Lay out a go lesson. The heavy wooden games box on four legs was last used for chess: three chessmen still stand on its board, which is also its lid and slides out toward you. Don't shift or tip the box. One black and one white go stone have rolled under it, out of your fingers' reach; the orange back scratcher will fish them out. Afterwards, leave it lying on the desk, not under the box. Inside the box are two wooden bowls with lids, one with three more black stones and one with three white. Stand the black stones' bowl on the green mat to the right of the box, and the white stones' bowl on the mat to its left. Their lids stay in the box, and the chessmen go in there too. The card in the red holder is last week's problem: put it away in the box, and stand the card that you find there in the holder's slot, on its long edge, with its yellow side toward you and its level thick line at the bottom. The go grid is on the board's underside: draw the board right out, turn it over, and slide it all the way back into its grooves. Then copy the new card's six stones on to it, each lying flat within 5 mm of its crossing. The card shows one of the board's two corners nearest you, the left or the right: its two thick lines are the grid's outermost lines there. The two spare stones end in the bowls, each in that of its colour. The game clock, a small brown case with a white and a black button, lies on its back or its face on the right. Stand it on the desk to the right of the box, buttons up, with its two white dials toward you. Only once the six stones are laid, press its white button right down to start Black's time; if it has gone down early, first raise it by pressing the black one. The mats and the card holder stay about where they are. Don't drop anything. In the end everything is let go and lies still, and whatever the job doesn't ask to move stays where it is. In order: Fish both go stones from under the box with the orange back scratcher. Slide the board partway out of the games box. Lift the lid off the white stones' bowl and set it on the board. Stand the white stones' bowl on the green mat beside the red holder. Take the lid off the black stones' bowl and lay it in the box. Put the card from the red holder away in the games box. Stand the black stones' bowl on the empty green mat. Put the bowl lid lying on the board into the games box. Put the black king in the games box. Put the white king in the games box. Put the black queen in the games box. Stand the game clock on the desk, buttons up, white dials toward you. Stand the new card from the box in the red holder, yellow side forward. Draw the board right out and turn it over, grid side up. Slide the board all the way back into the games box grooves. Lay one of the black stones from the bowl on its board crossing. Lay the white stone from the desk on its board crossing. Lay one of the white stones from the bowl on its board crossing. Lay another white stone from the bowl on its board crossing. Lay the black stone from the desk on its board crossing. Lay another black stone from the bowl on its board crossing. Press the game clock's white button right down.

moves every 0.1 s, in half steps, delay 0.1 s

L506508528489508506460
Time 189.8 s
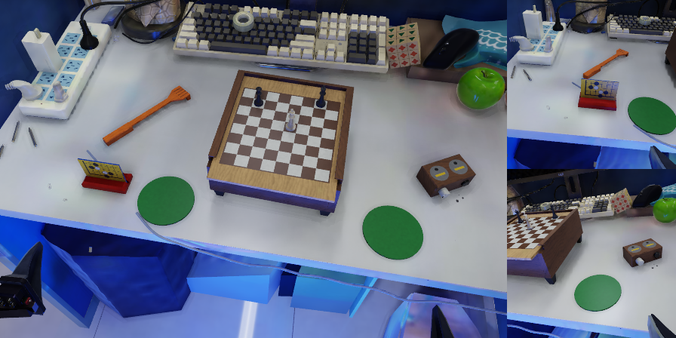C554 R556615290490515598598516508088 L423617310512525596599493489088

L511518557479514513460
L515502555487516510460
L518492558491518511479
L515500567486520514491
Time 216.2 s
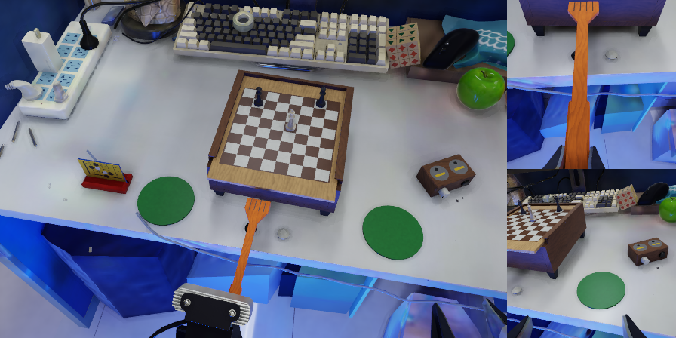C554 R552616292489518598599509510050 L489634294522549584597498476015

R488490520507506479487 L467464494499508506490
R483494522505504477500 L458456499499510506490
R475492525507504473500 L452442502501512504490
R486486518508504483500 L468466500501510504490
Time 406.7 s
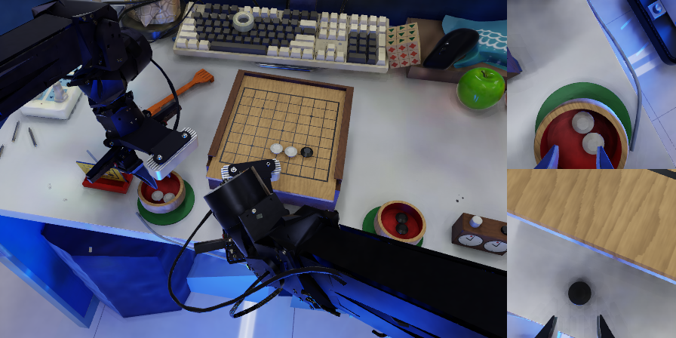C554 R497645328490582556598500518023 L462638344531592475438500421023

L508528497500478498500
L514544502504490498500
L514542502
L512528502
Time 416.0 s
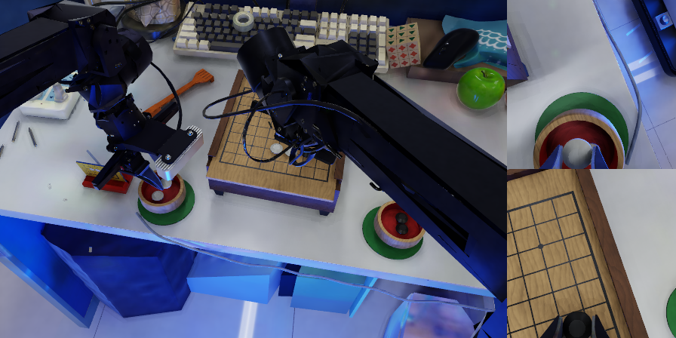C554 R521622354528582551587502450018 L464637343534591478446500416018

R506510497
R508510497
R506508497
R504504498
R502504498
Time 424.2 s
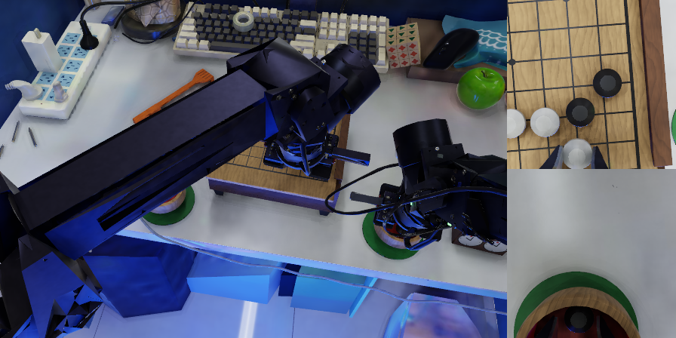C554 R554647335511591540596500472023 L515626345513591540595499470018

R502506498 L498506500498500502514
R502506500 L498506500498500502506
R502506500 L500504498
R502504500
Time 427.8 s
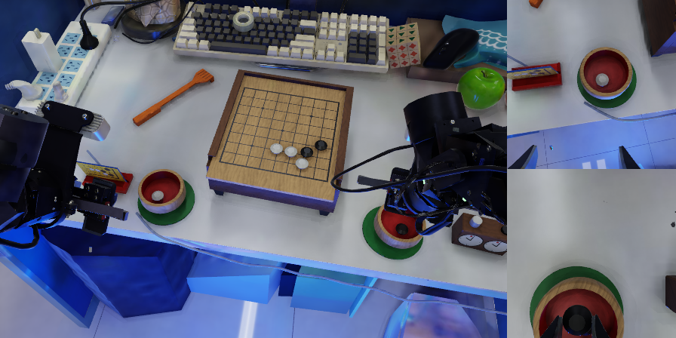C554 R554637335512592539596499472018 L446618327520578559595501468049

L490496499504504498500
L492498499504504498500
L492498497503504496500
L492496499503504496500
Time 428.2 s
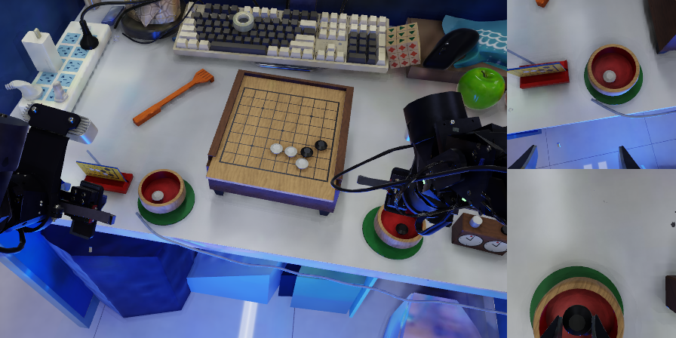C554 R554637335512591539596499472018 L443618327520578559594501467049

L498496500
L502498502
L504498501
L506496501
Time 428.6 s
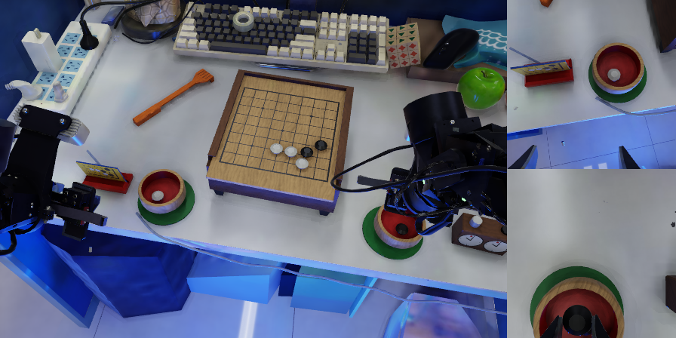C554 R554637335512591539596499472018 L442617326520577560594501467049

L506496501
L506496501
L504498501
hold
hold
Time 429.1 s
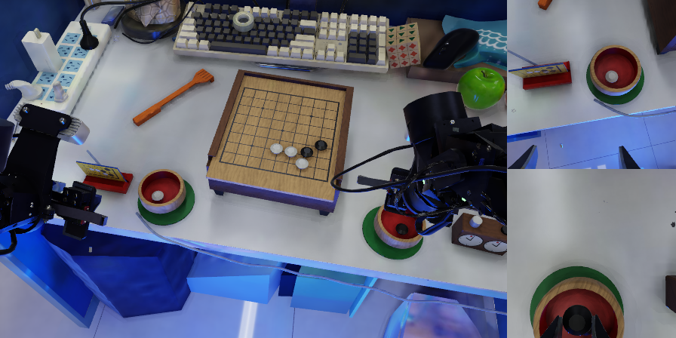C554 R554637335512591539596499472018 L443617327522577560594500466049

hold
hold
R486488504500482500490
R471476508500466500490
R457468512500456500490
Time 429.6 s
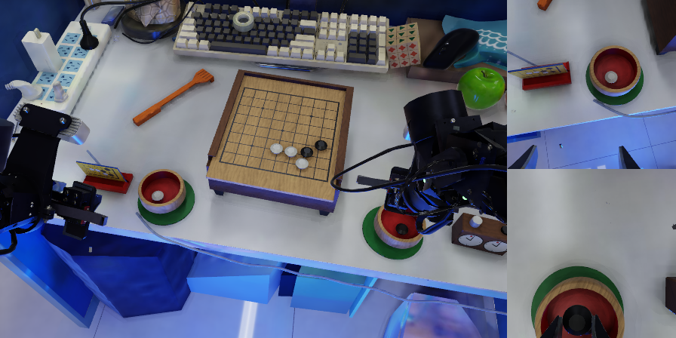C554 R553635335509591540598499479018 L443617327522577560594500466049

R455470510500452500490
R455474508498452500490
R455474508498452500490
R453478510498452500490
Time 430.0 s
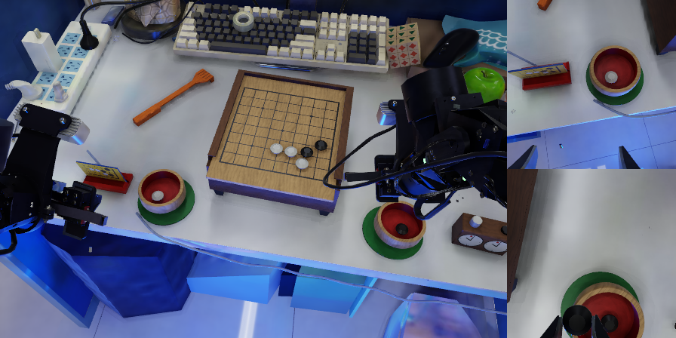C554 R545628338497591542600500507018 L443617327522577560594500466049

R453486508498452498490
R452490506498452498490
R450488506498450500490
R451492508496452501490
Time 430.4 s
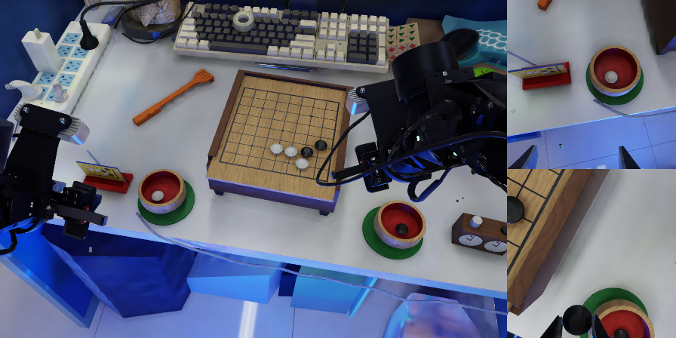C554 R538624340488591540595498531018 L443617327522577560594500466049

R449496509496452501490
R448504507496454501490
R454506504498460500490
R464508503498466500490
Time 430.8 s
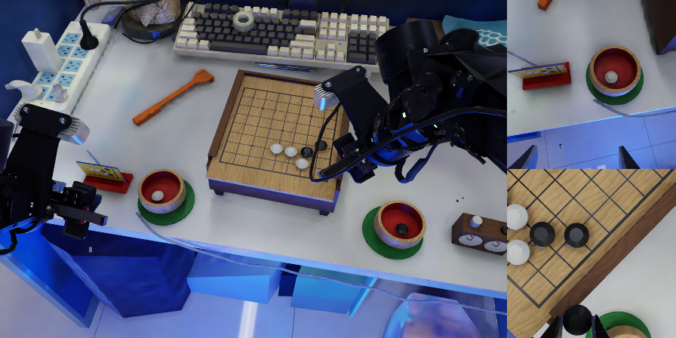C554 R529623343478591534582498558018 L443617327522577560594500466049

R476506501498478502490
R480506501496482502490
R480506501498484502490
R476508499498482502490
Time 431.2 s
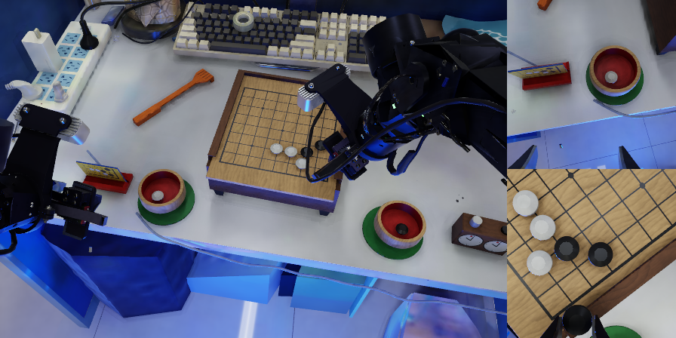C554 R526622344475591532576498565018 L443617327522577560594500466050

R476508499498482502490
R478506501496482502490
R478506501496482502490
R484506498496486502490
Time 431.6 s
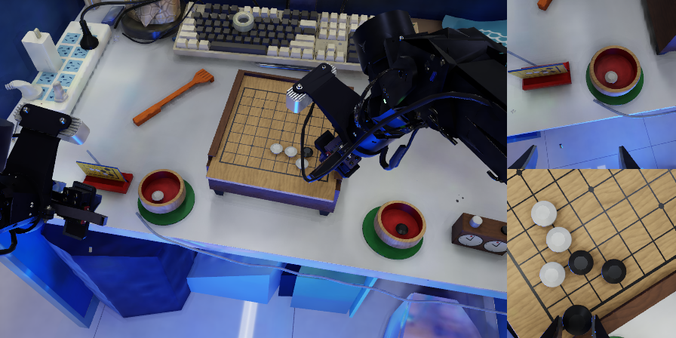C554 R523623345472591530570498572018 L443617327522577560594500466050

R487508496498492502490
R492506497
R494506497
R494504499
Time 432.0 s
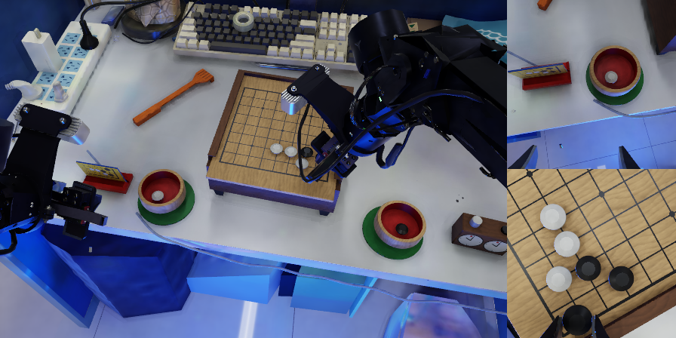C554 R522623344471592528567498574018 L443617327522577560594500466050

R494504499
R496502499
R496502501
hold
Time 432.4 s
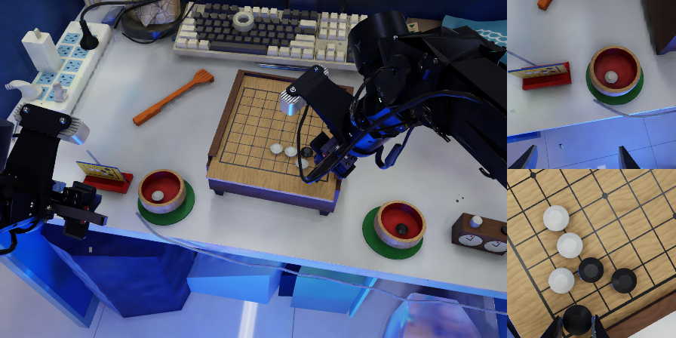C554 R521623344470591528566499575018 L443617327522577560594500466050

hold
hold
R500506498
R499510494
R499518496
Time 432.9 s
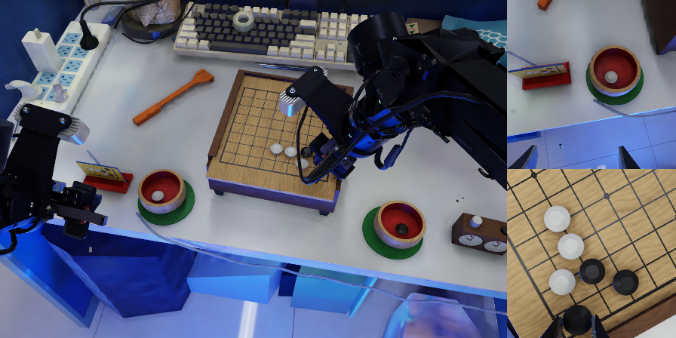C554 R521625344470591527566500575018 L443617327522577560594500466050

R496516501
R497510504
R496508502
R498506500
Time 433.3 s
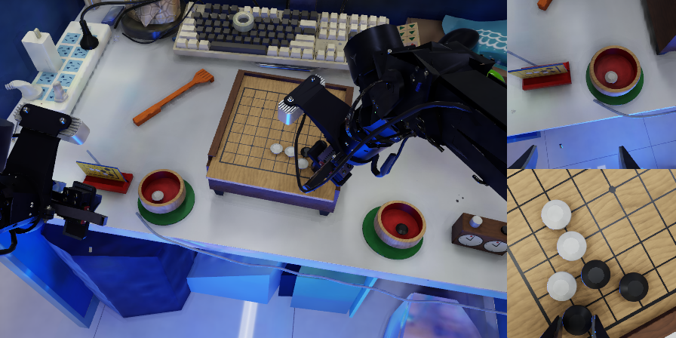C554 R520627344470591528566499575018 L443617327522577560594500466050

R500504498
hold
hold
hold
